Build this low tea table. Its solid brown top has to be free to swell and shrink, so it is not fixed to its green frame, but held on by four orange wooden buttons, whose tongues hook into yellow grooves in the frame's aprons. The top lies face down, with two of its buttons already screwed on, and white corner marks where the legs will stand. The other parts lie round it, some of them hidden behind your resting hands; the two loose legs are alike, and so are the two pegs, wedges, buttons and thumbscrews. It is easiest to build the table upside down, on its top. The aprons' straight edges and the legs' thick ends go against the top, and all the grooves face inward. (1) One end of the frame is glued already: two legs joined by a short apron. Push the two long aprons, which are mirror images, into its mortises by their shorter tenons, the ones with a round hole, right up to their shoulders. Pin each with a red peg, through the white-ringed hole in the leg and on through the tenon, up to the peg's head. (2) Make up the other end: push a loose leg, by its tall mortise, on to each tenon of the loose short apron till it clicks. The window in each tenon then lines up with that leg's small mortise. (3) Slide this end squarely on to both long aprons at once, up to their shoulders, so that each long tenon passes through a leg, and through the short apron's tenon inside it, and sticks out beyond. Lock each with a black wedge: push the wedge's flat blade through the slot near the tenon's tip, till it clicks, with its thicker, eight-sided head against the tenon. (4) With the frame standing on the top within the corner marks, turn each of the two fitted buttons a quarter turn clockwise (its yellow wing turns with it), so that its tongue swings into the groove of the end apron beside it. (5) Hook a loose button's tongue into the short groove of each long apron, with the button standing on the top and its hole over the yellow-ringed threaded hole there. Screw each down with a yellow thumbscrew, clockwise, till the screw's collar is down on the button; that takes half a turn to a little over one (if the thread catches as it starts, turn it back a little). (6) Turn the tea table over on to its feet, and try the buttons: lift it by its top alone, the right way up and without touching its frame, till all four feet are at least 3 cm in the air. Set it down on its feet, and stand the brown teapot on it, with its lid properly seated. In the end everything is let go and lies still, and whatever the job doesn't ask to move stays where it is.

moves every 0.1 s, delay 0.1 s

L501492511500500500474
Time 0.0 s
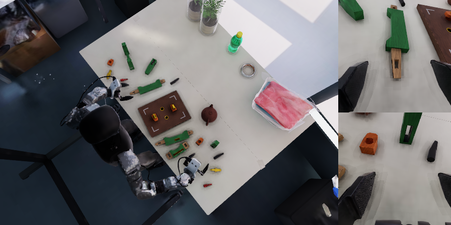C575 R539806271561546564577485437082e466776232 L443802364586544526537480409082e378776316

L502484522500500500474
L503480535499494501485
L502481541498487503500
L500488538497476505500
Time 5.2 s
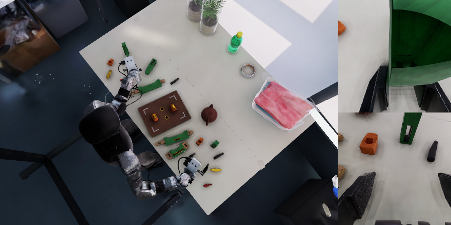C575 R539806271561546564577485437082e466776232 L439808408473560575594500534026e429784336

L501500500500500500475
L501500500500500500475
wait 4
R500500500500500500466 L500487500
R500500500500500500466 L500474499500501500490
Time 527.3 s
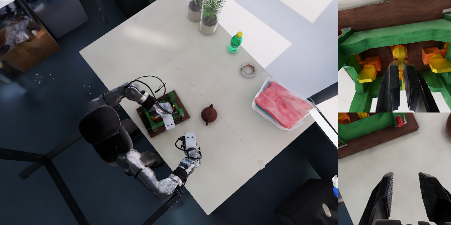C575 R520789294491577564599501513033e494732237 L491798327498600507403500475007e457728336

L500502502501550500494
L500502502501550500494
L500502502501550500494
L501502502501550500494
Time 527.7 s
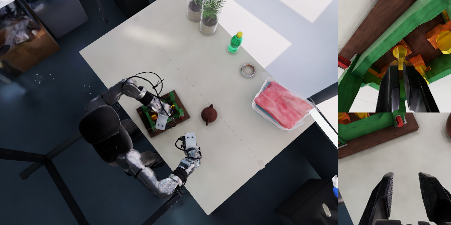C575 R520789294491577564599501513033e494732237 L491798327503600507406500534007e455726339

L501502502501549500494
L501502502501549500494
L501502502501549500494
L501502503501549501494e502511503
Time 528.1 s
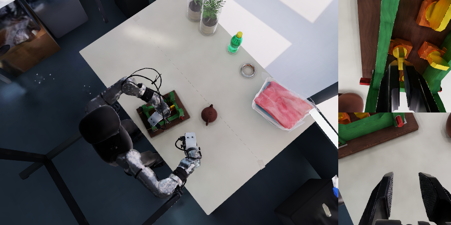C575 R520789294491577564599501513033e494732237 L491798326506600505443500582007e455727341

L502502503501548501494e504511500
L502502502501548500494
L502501502501548500494
L502502502501548500494
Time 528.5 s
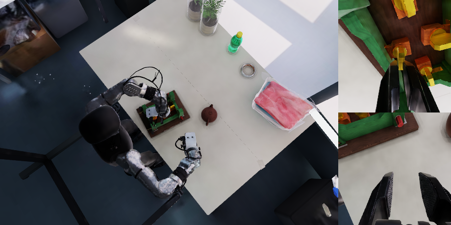C575 R520789294491577564599501513033e494732237 L491798326507600500500500600007e456729340

L502502502501548500494
L502502501501549499494
L502502501502550499494
L502502501502550499494
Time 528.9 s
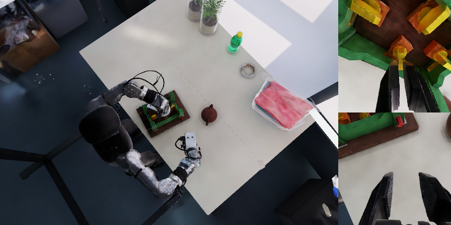C575 R520789294491577564599501513033e494732237 L491799326505600496554501584007e456729338

L502502501501538499494
L502502501501526499494
L502502501501517499494
L502501501501515499494
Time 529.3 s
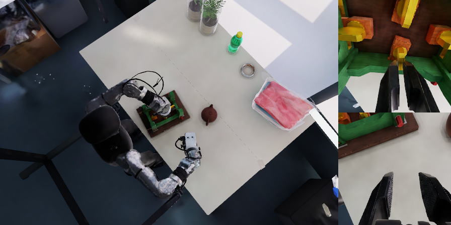C575 R520789294491577564599501513033e494732237 L491799326502600494584501554007e456727338

L502501501500515499494e501493493
L500500500500500500494
L500500500500500500494
hold
